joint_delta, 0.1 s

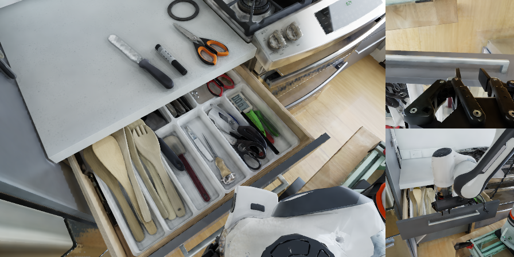R joints 33 -15 32 -158 -4 146 73, 200 333 -4, 15 -6 -99, 11 99 -5, 36. Camera 222 414 574, 35 -29 -89, -64 -77 0

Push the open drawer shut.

R488553540505476557568499
